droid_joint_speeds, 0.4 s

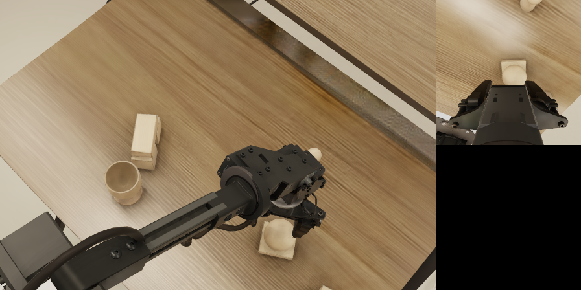R joints -8 7 20 1 63 -37, 294 -45 76, -2 0 -100, 46 -89 -1, 45. Camera 85 -139 748, 32 29 -90, 67 -74 0

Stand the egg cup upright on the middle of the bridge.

[0.35, -0.22, 0.15, 0.00, 0.04, 0.10, 0.49]
